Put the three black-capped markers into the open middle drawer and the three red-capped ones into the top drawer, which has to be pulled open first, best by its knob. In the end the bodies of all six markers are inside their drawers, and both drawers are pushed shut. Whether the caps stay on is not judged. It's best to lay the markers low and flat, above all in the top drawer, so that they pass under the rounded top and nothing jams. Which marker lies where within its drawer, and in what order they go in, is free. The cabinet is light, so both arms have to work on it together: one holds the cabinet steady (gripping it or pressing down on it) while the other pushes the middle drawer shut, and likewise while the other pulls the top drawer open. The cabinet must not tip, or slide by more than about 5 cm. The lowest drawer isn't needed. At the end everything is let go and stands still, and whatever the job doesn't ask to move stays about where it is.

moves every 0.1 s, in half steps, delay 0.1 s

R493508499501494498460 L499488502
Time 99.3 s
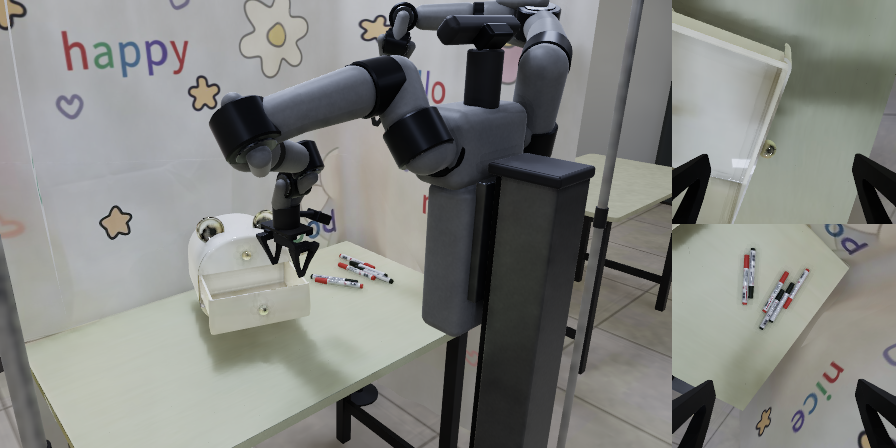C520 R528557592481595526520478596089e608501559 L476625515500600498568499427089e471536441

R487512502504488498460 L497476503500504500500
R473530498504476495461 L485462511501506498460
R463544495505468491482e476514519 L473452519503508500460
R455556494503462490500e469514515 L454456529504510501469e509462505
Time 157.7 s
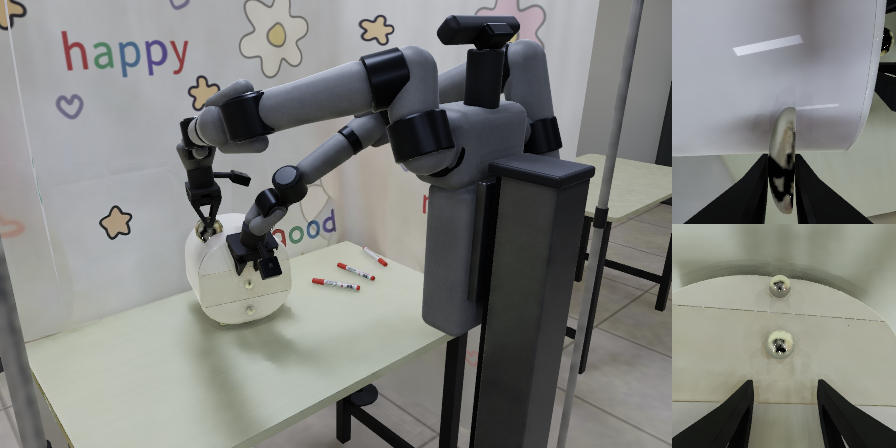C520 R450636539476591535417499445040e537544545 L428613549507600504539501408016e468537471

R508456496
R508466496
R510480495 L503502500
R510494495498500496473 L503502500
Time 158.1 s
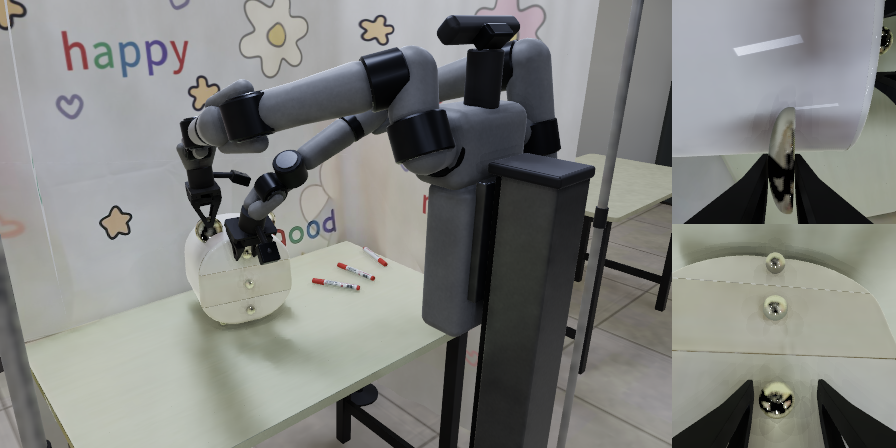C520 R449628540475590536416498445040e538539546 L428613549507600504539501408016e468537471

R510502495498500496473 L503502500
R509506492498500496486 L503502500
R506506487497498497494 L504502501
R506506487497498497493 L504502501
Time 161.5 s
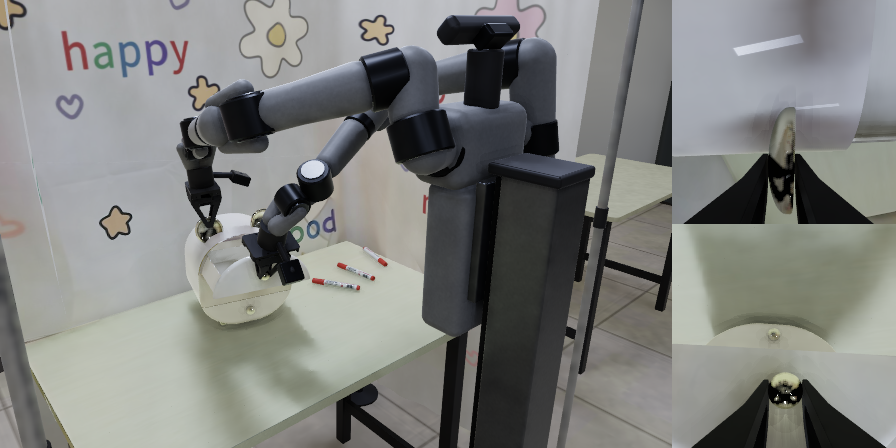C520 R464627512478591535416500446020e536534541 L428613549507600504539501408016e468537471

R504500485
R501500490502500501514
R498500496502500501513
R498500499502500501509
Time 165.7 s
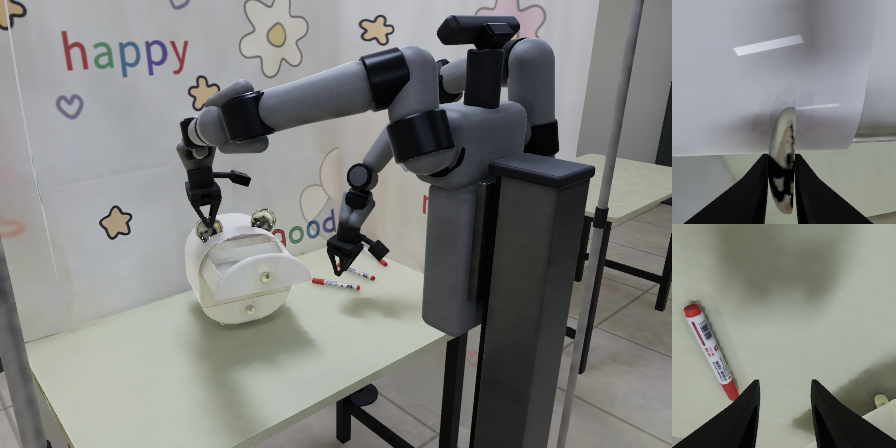C520 R505653573484598509456502410032e562534566 L428613549507600504539501408016e468537471

R510522550494492495500
R511516543498496496500
R502510528498494499500
R500510518496492499500
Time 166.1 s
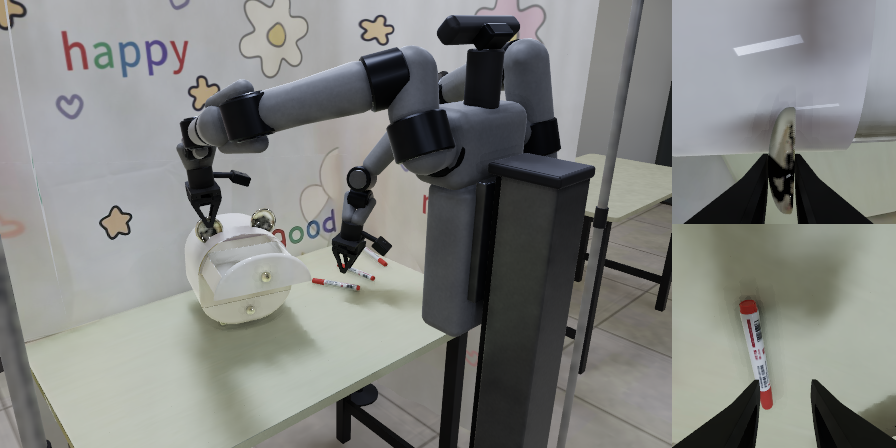C520 R508657584487599507461502408032e562540567 L428613549507600504539501408016e468537471

R502510523
R503508521498496499500
R502508513
R502506507e503514505
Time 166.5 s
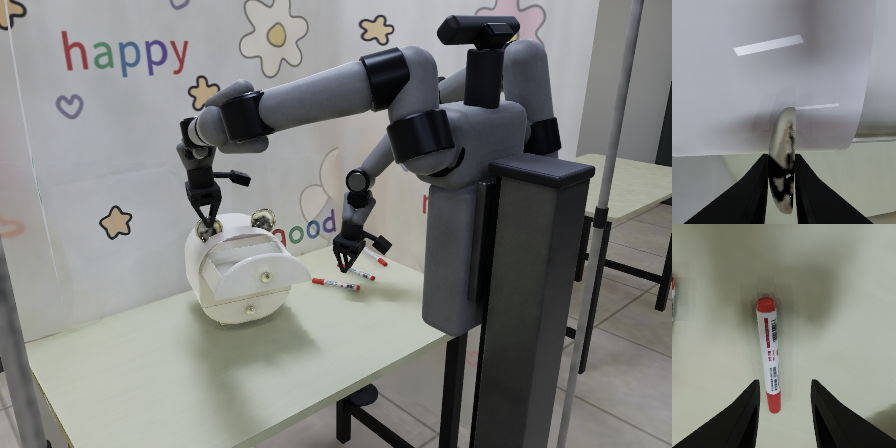C520 R508659588487599505464500407032e561543567 L428613549507600504539501408016e468537471

R504506508500498497500e506514505
R502504513
R509506521500498497500
R506504515
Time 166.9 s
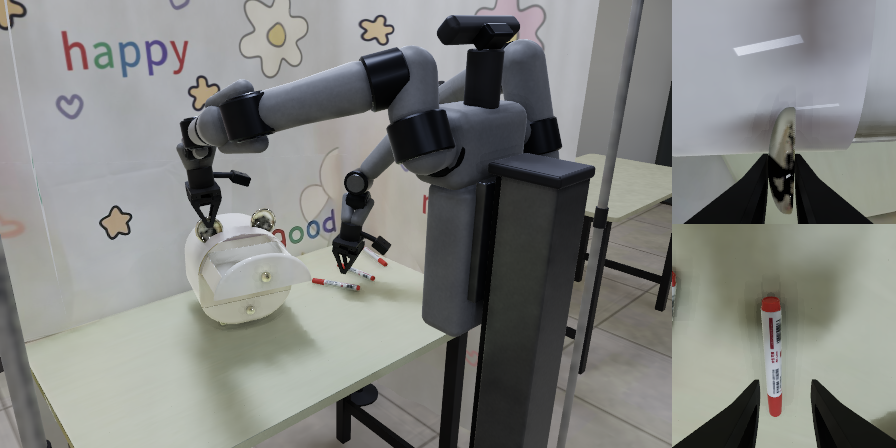C520 R509660589488599505466501406032e561545567 L428613549507600504539501408016e468537471

R502502507
R498500496
R498500496
hold
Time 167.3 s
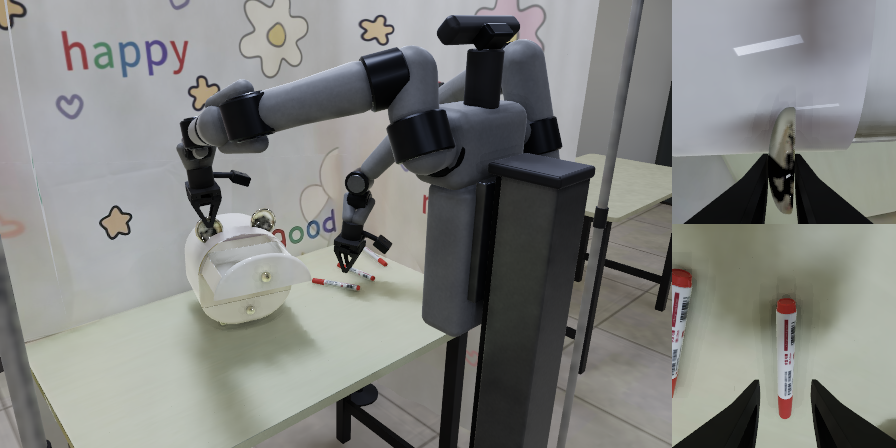C520 R509660591489599505467501406032e561546567 L428613549507600504539501408016e468537471

hold
hold
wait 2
R497508500
R493514502
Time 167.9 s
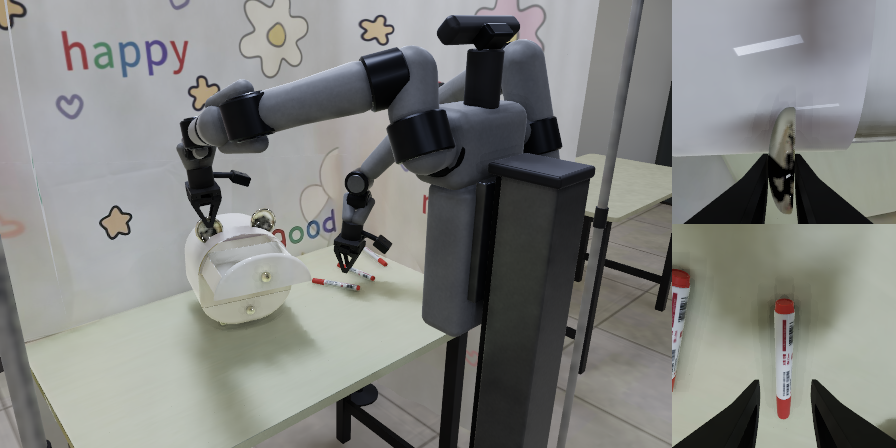C520 R509660591489599505467501406032e561546567 L428613549507600504539501408016e468537471

R493528502
R492534501499502502500
R494532498
R494526498
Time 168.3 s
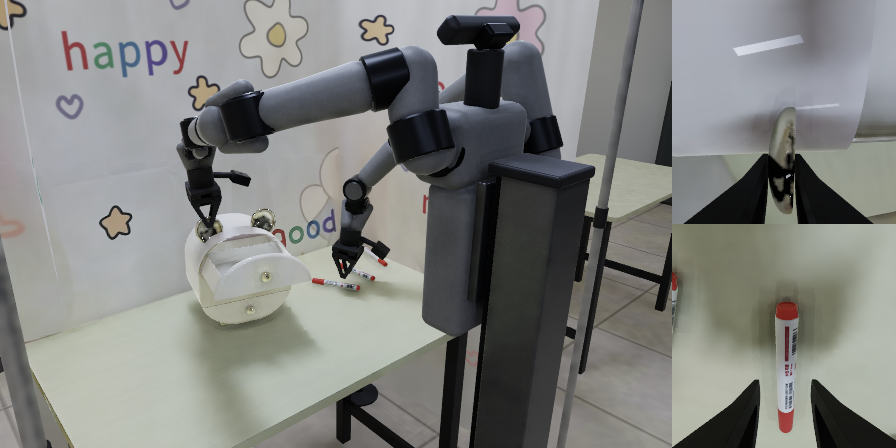C520 R508665592489599504466500406032e559551566 L428613549507600504539501408016e468537471

R494520500
R494518500
R497516500
R496514502
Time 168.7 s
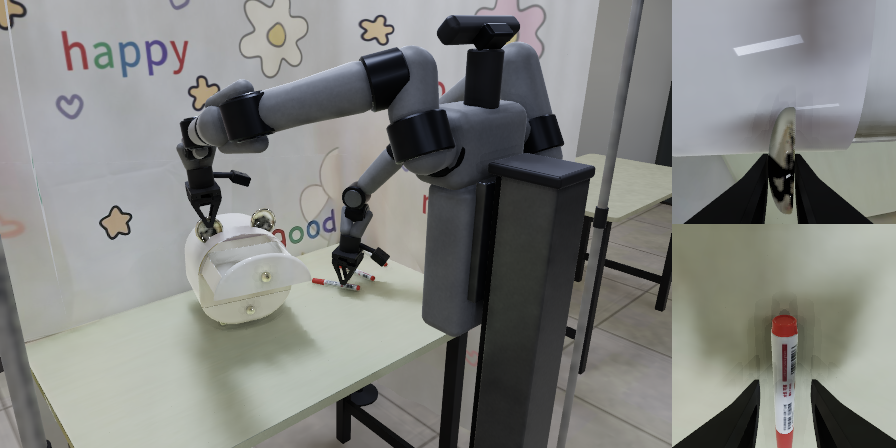C520 R508670591489599504466500406032e558555565 L428613549507600504539501408016e468537471

R496508502
R496508502
R496510502
R496508502500500500476
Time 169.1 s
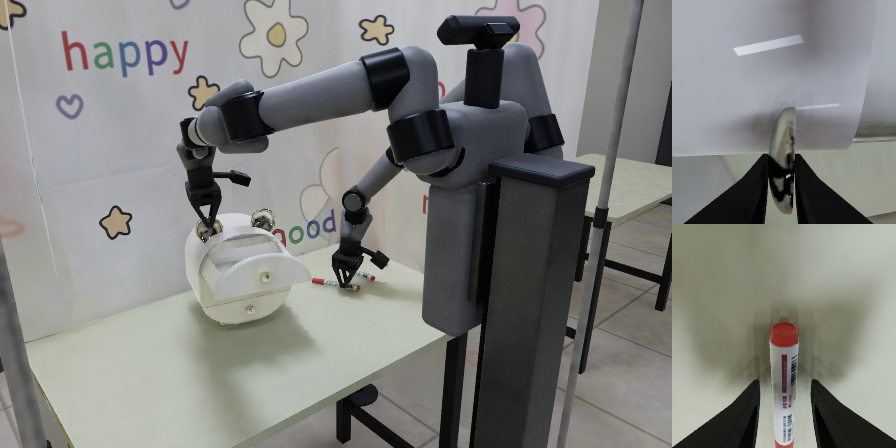C520 R508672591489599504466500406032e557557564 L428613549507600504539501408016e468537471

R497504500500502500476
R496500502502500501488
R497500500500500500495
R499498502500500500494
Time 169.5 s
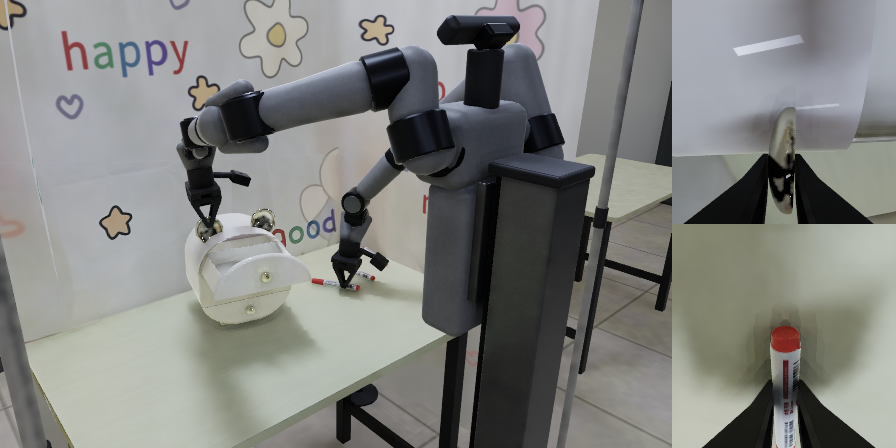C520 R507673591489599504466499406014e556558564 L428613549507600504539501408016e468537471

R499498502502500501494
hold
hold
R505500504
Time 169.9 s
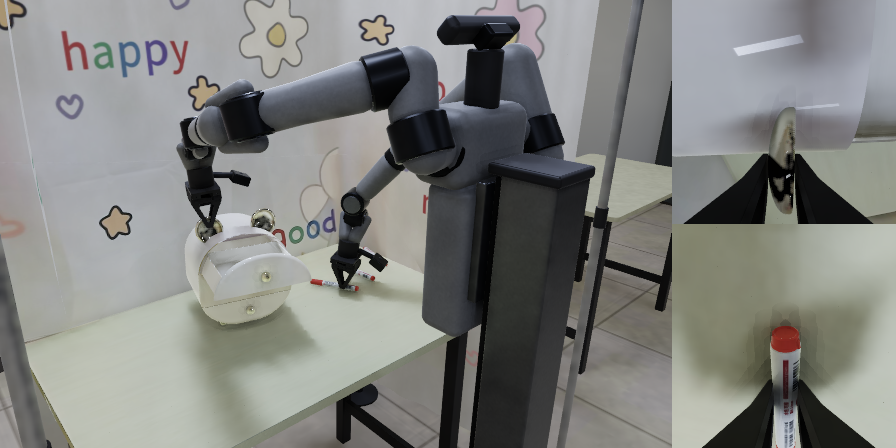C520 R507673590488599503466499406014e556558563 L428613549507600504539501408016e468537471

R505500504
R502500504
R502500504
hold
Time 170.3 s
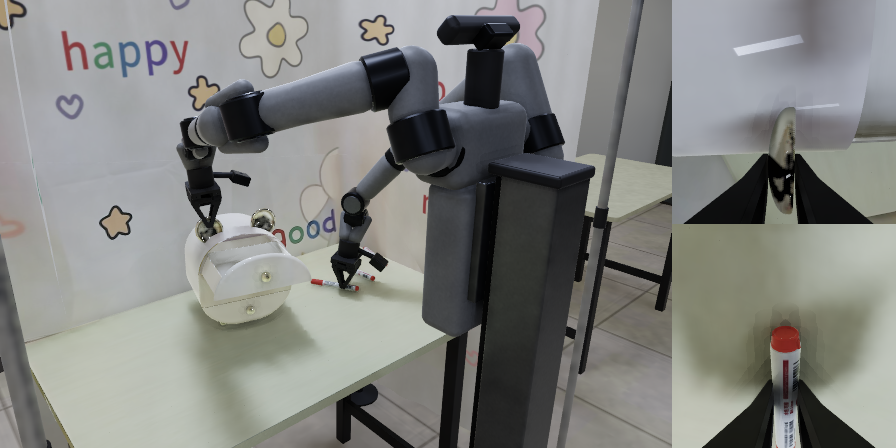C520 R507673591488599503466499406014e557558564 L428613549507600504539501408016e468537471

hold
R500490503
R500478503
R497454495
R493436489501496498490
R490422478501492498490
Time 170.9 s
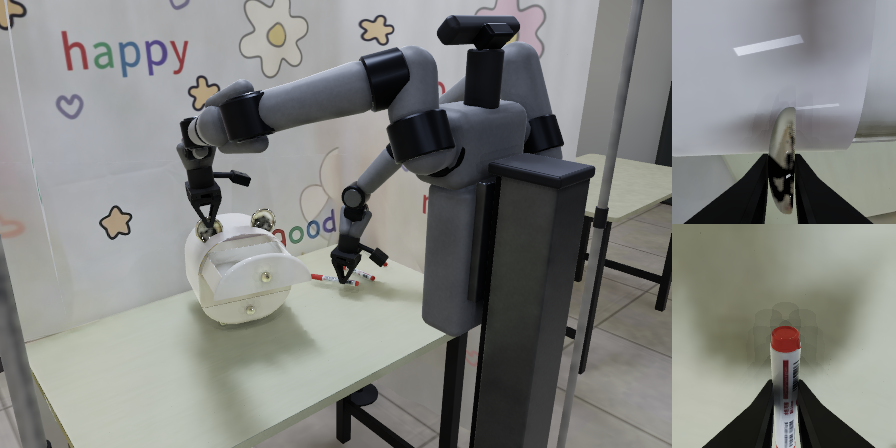C520 R507667590488599504467499406014e558553565 L428613549507600504539501408016e468537471

R486416467503488500490
R484416457503486500490
R483418455504486498490
R483418455506486500490
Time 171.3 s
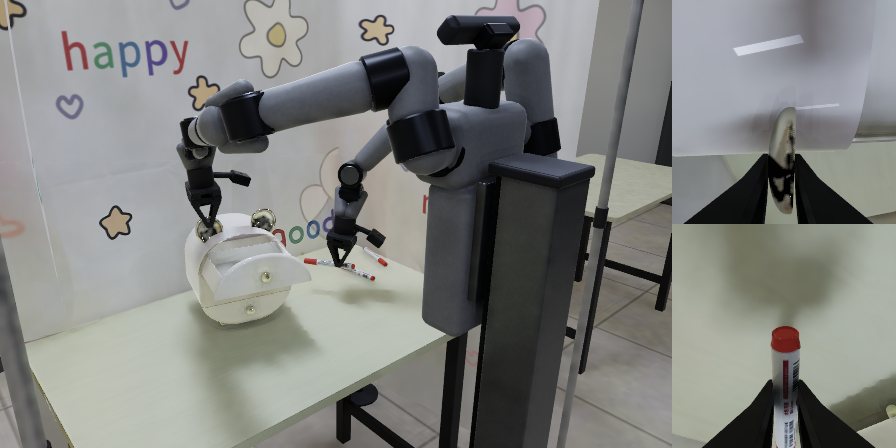C520 R503651582487599504475501403014e560538566 L428613549507600504539501408016e468537471

R483418455506486500490
R485418456504486498490
R481416455503486500490
R478414452502486501490
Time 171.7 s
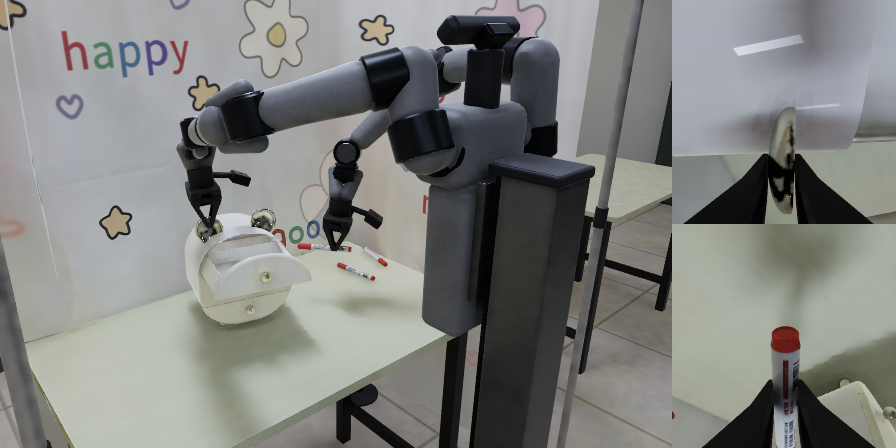C520 R501635572488599506485504401014e561524562 L428613549507600504539501408016e468537471

R477414449504486501490
R480416449504486501490
R477418449503486500490
R469432453503486500490
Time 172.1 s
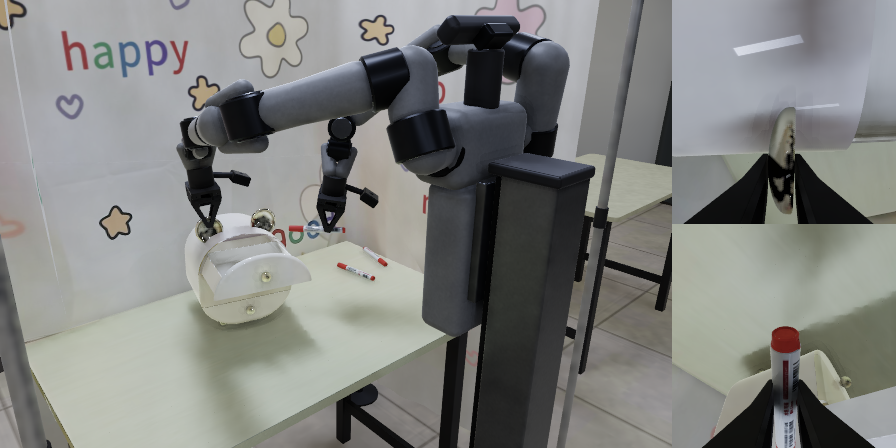C520 R496619562487599507495507400014e561513556 L428613549507600504539501408016e468537471

R479464472503490500490e491482479 Le500502503
R477474462498488499490
R488486471497492497490e493500496 Le499502502
R465492468500490500490
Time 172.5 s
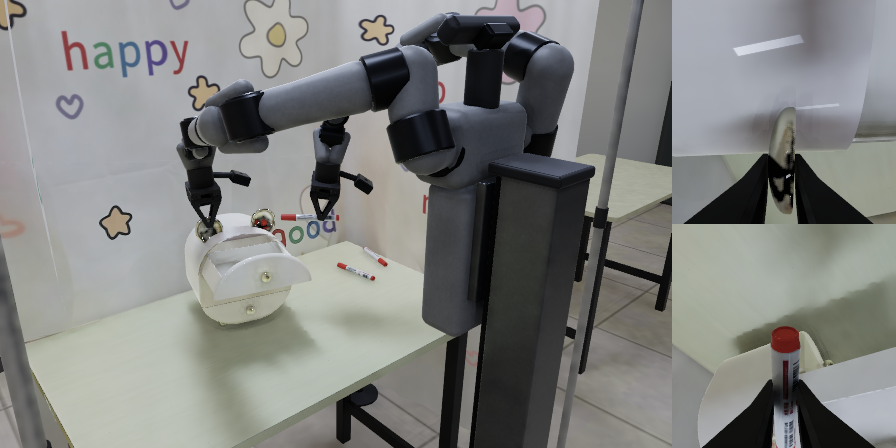C520 R492611557487599508501508400014e560509552 L428613549507600504539501408016e468537471

R471500481501492498490e482514500 Le500502503
R462506473501488498490
R449508470501486498490
R459504474500490500490e471522494 Le499502502
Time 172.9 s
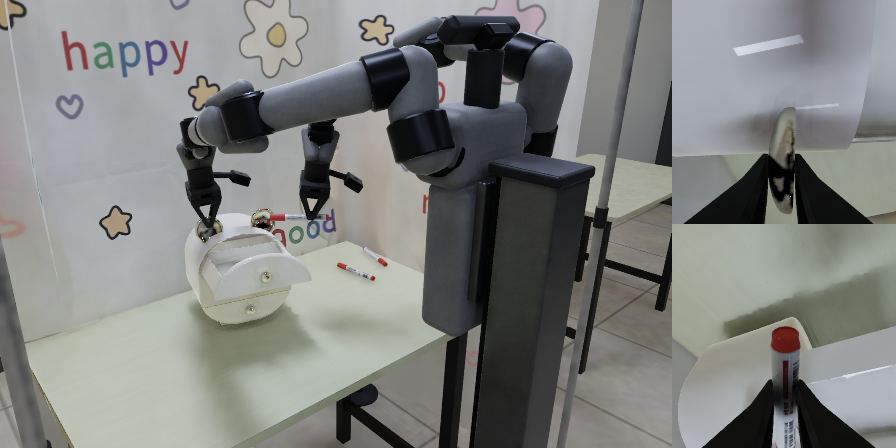C520 R485610554486599509506510401014e556511551 L428613549507600504539501408016e468537471

R459506465500488500490
R451512469501486498490
R459508474501490498490e468528489 Le500502503
R460508461498488499490
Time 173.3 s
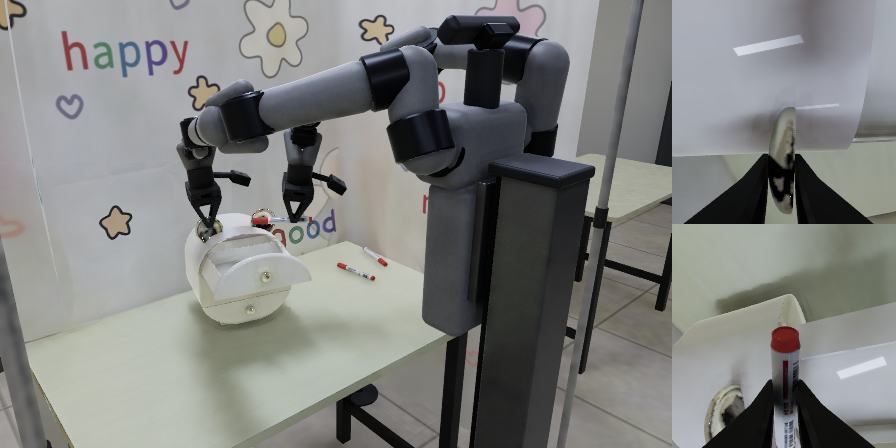C520 R476610550485598510513512402014e549516549 L428613549507600504539501408016e468537471

R452510470501486498490
R445508466500486500490
R458506460498488499490
R469508466498492499490
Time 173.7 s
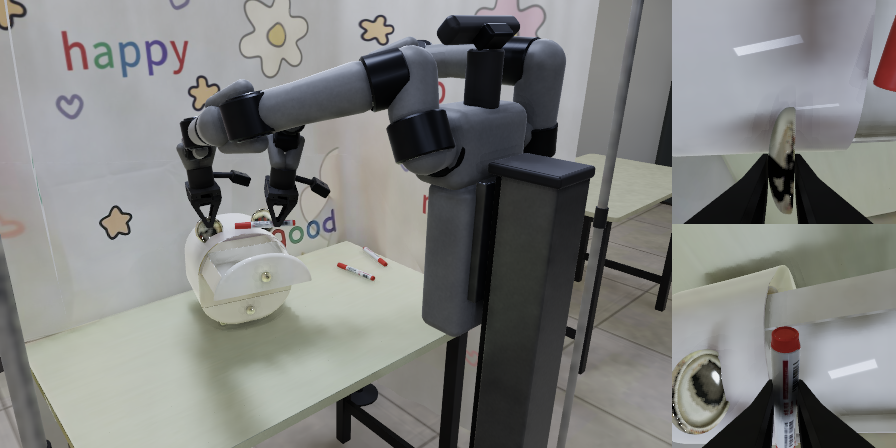C520 R467611546484598510521514403014e542522545 L428613549507600504539501408016e468537471

R471506475498494499490
R474504478498492499490
R480504478498494499490
R484504479498496499490
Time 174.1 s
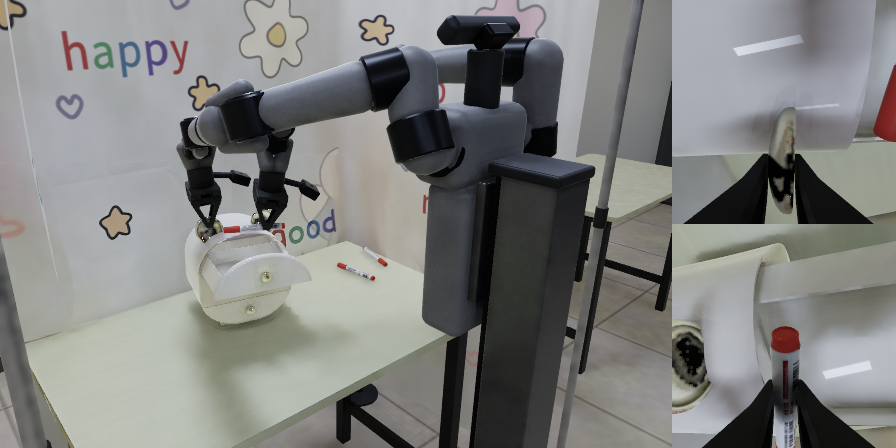C520 R461612544484598510525514404014e538525540 L428613549507600504539501408016e468537471

R487502481
R489502483498496499490e492518501
R487502484498494499490e490520502
R489506485
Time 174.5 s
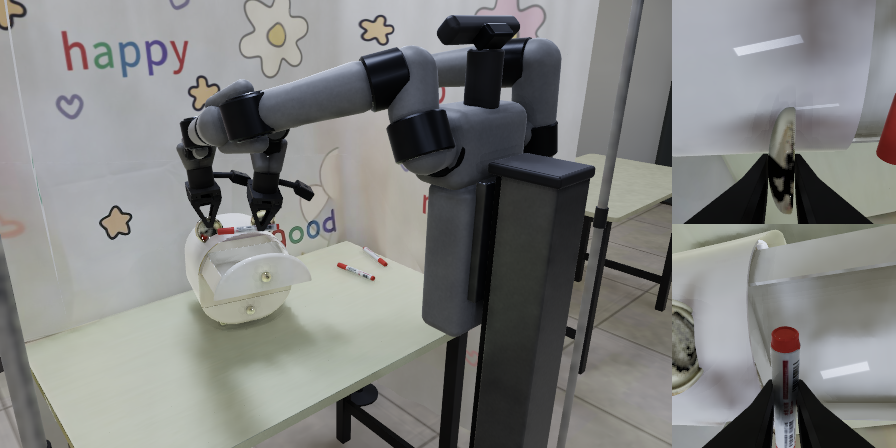C520 R458612542483598510527515405014e536527539 L428613549507600504539501408016e468537471

R494504485
R496500486
R498500487
R499500492
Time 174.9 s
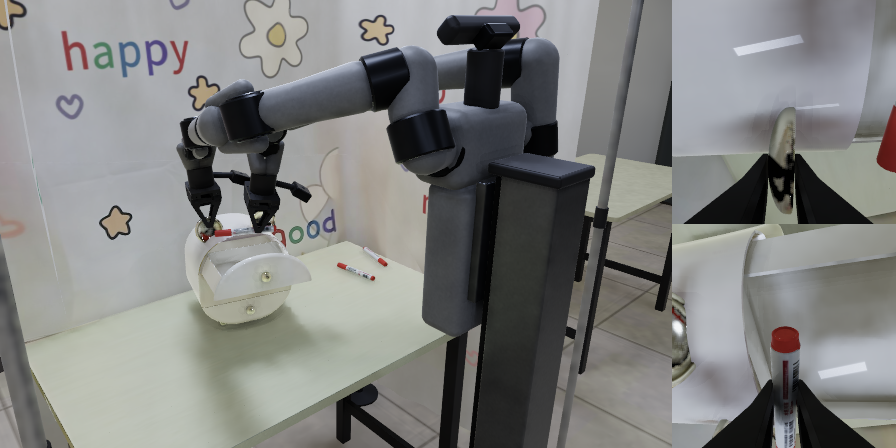C520 R457613541484598510528515405014e535529538 L428613549507600504539501408016e468537471

R499500492
R499500492
R499500492
R501500496
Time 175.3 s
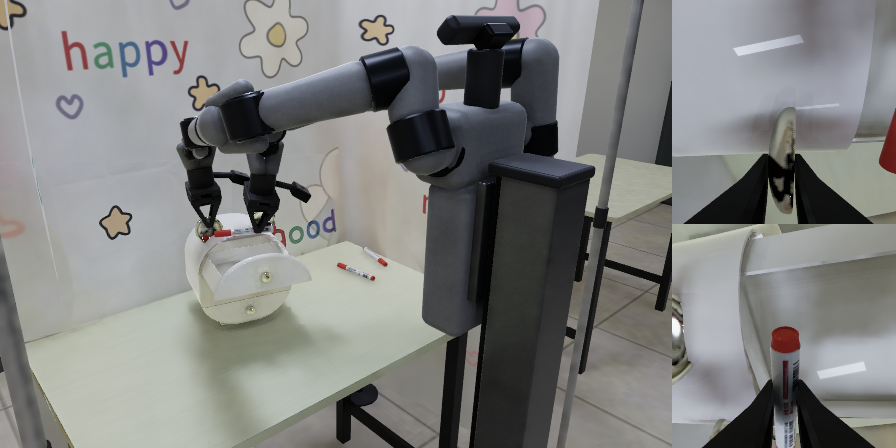C520 R457613541484598510528514405014e535529538 L428613549507600504539501408016e468537471

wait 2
R500512497500498500490
R500524494
R498544493501496498490
R500554497
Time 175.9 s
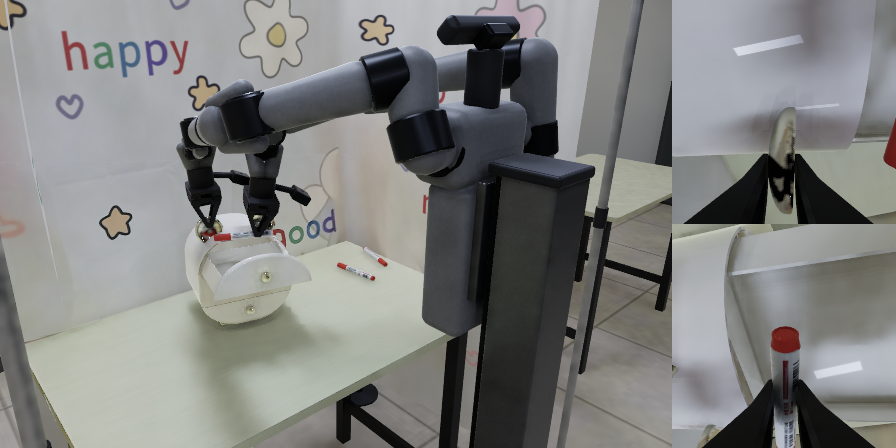C520 R457616539484598509529513405014e534531538 L428613549507600504539501408016e468537471

R501544496e497532510
R500534497e500530513
R500532500
R503534503
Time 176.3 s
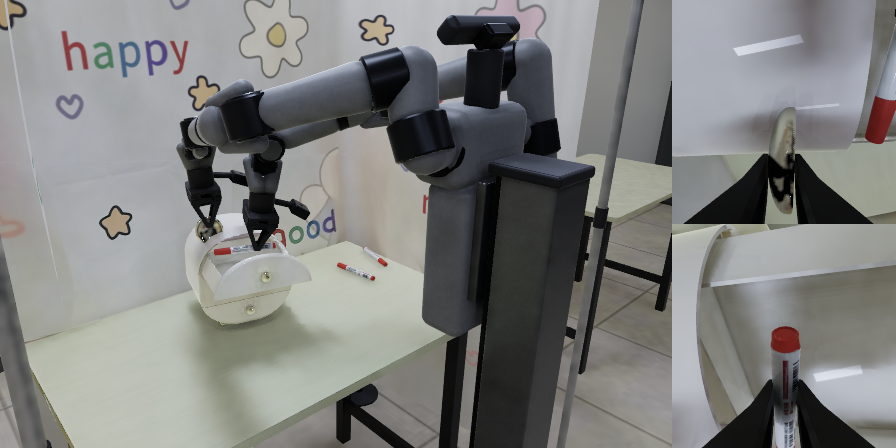C520 R457624539485598509530513405014e533537538 L428613549507600504539501408016e468537471

R500526503
R500520503
R500514503
R499512504
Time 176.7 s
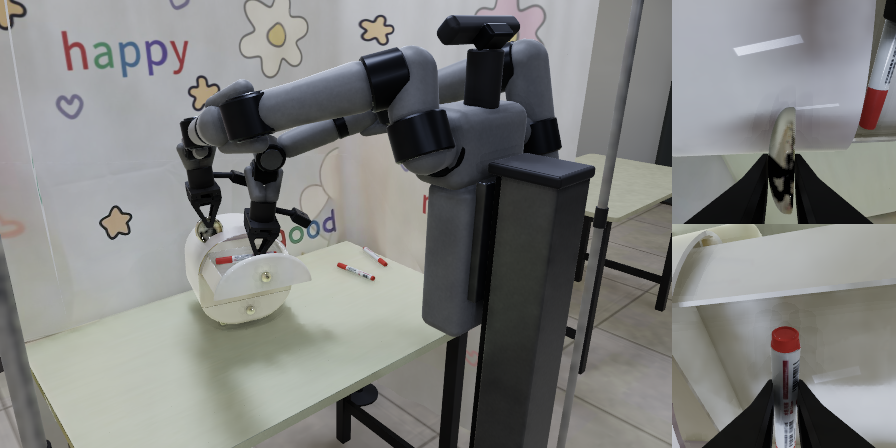C520 R457628538485599508530512405014e533541539 L428613549507600504539501408016e468537471

R499516504e502516510
R500518503e502520510
R501518498
R502512504
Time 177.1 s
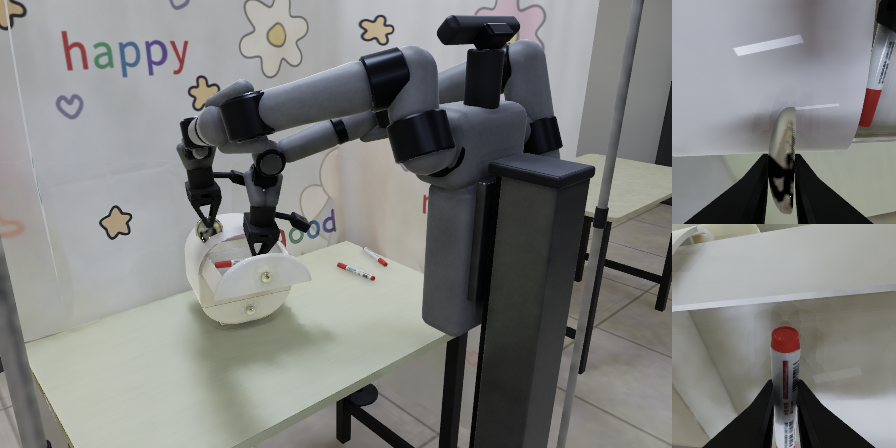C520 R457631538485598509530513406014e533543539 L428613549507600504539501408016e468537471

R500504506500500500514
R500500503502500501511
R500500503502500501508
hold
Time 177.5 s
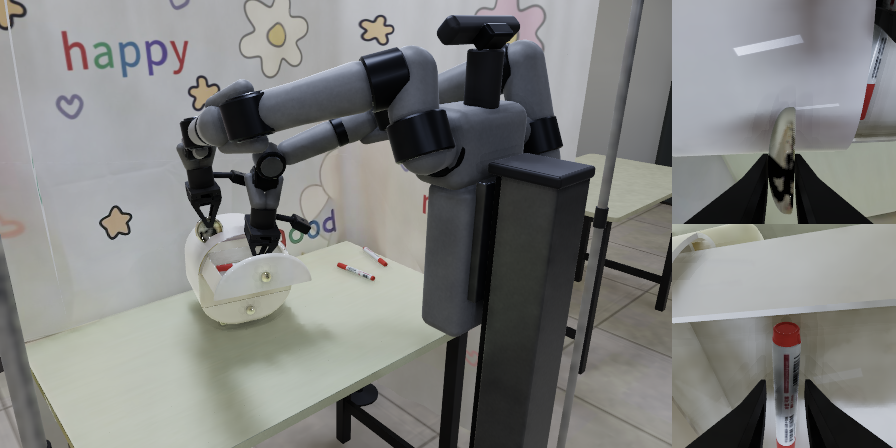C520 R457632539485598509530514406024e533544539 L428613549507600504539501408016e468537471

hold
R500502503
hold
hold
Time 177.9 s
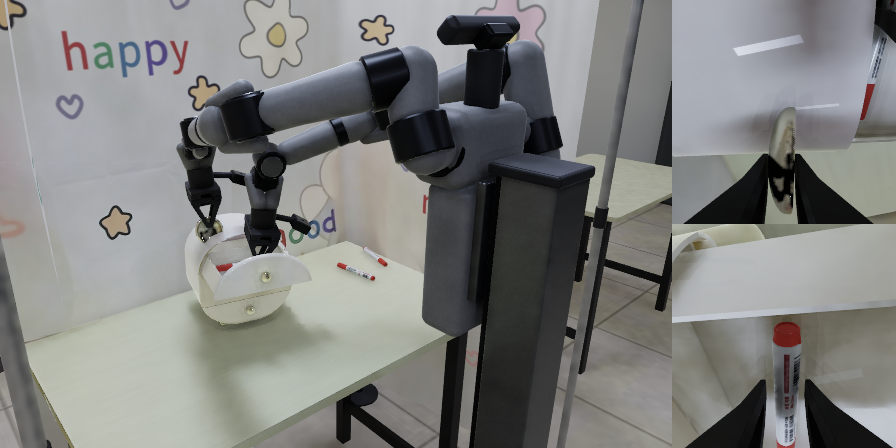C520 R457632539484598510530514406024e533544540 L428613549507600504539501408016e468537471

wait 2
R499486502
R499472502
R505448504
R509430505500502500500
R526436516502508501512
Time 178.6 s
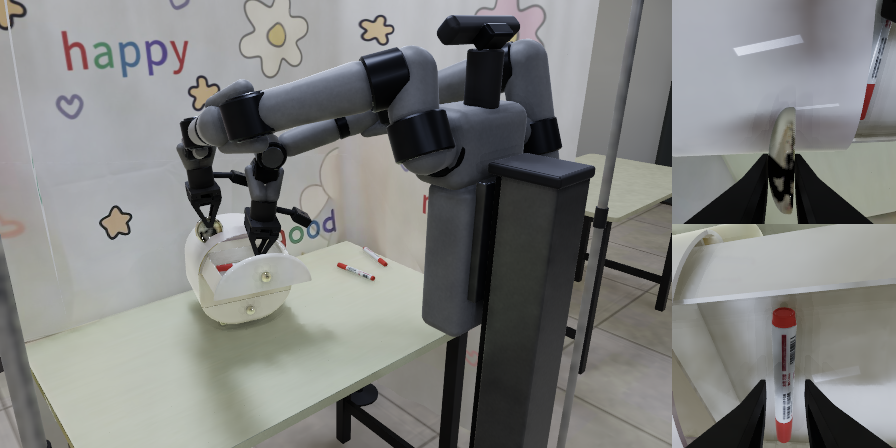C520 R458625538484598508530513406024e535540542 L428613549507600504539501408016e468537471

R542452525502514501512
R558472533500518500506
R562484542502520501500
R554500548500520503500
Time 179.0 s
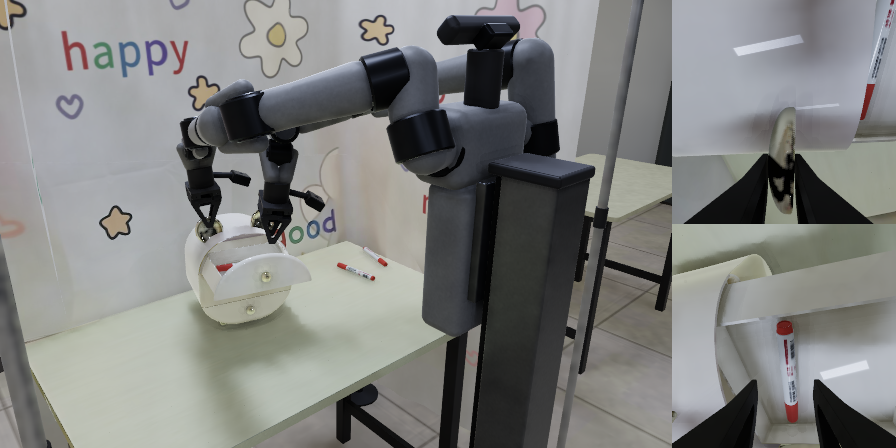C520 R466617541484598508521512403035e542532551 L428613549507600504539501408016e468537471

R550516553500520503500
R546528557500522500500
R544534556500520500500
R540534552499518502500
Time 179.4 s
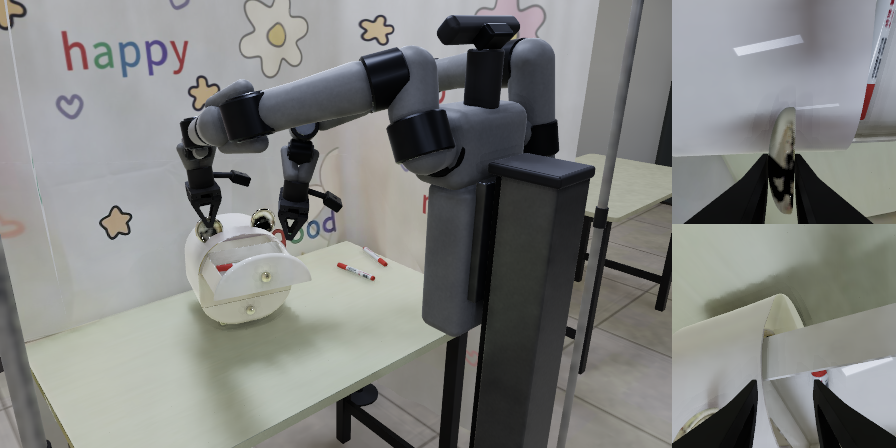C520 R475620551483598511506512401035e551530560 L428613549507600504539501408016e468537471

R545538549497518500500
R543538552497520500500
R543538552497520500500e531502519
R544538550497520500500e530502517
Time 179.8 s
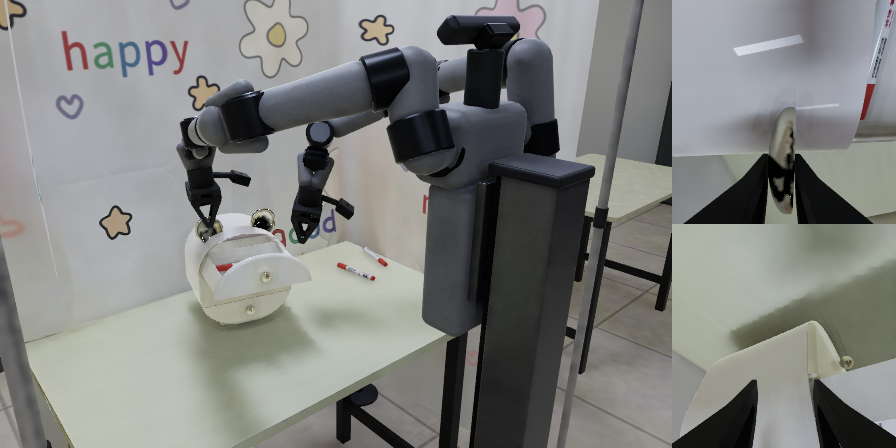C520 R483626561483598511493510401035e558532565 L428613549507600504539501408016e468537471

R542534549499520502500
R540532549497520503500
R545538546497518500500
R548542548497520500500
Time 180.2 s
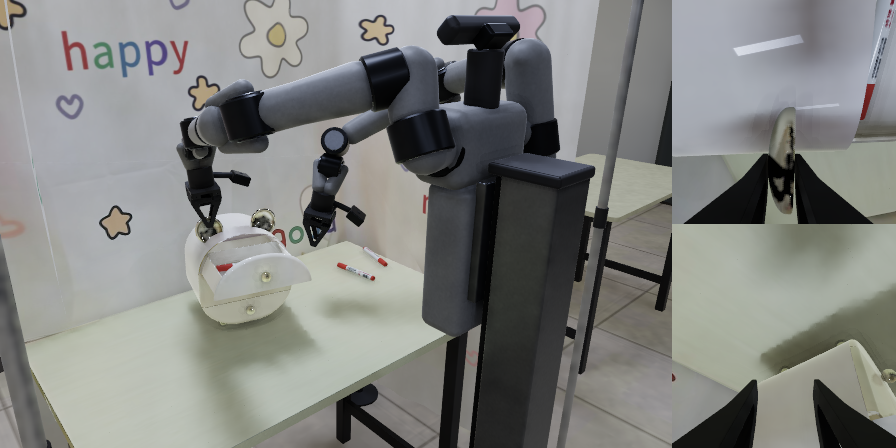C520 R490633571483598513478509403035e564533569 L428613549507600504539501408016e468537471

R544538547497520500500
R544538547497520500500
R544540547496520502500
R547540553496520502500
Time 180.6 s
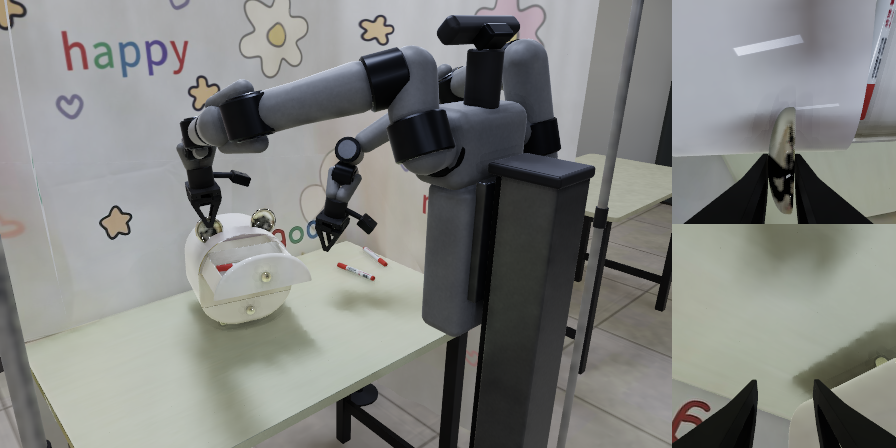C520 R498640581483598513465507406035e570536572 L428613549507600504539501408016e468537471

R547540553497520500500e518512507
R546538552497520500500e512512505
R541534548497518500500
R541534548496520502500
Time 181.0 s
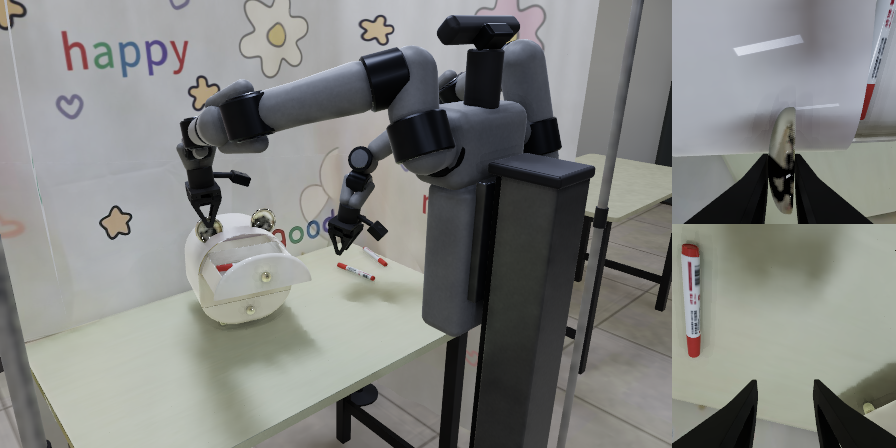C520 R506647591484598514452505412035e574540573 L428613549507600504539501408016e468537471

R544540547496520502500
R542538546497520500500
R535530540499516502500
R521520528497512503500
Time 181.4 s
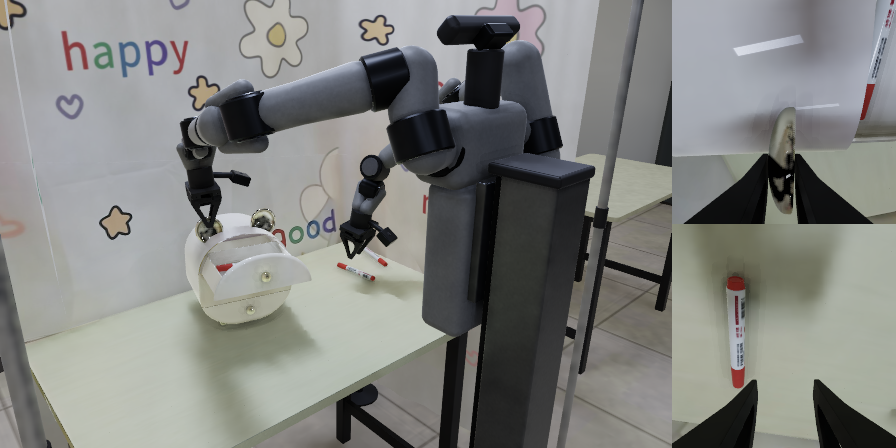C520 R515654601486598515441504419035e577544575 L428613549507600504539501408016e468537471

R516518524497510503500
R514516520499508502500
R514514517499506502500
R511510515499506502500
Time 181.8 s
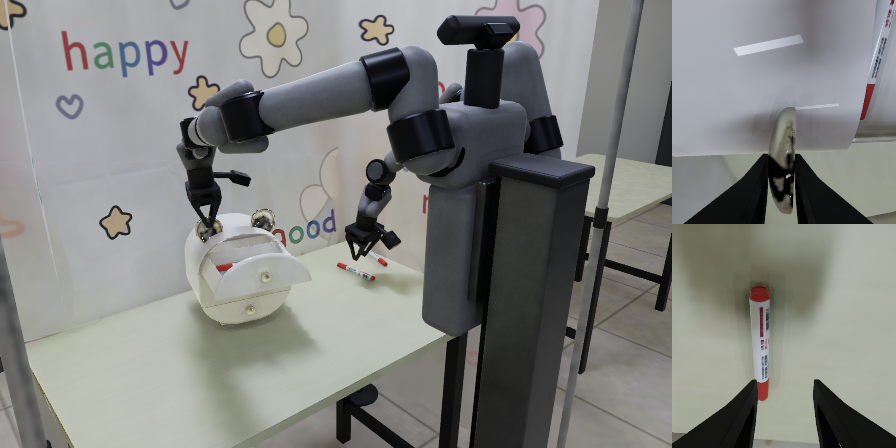C520 R518657605485598514435502424035e578546575 L428613549507600504539501408016e468537471

R508508515
R507506511500504500500
R505506510
R505508510499504502500
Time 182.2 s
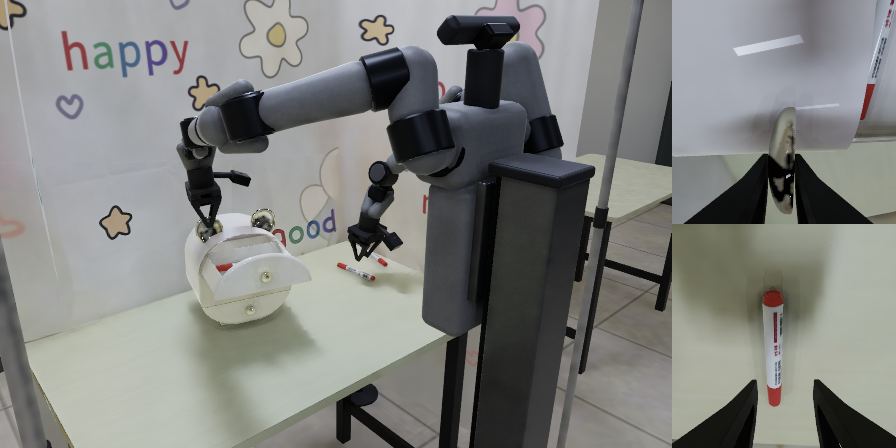C520 R520659608486598514433501426035e579548575 L428613549507600504539501408016e468537471

R507508511
R505506507499502502500
R502504504
hold
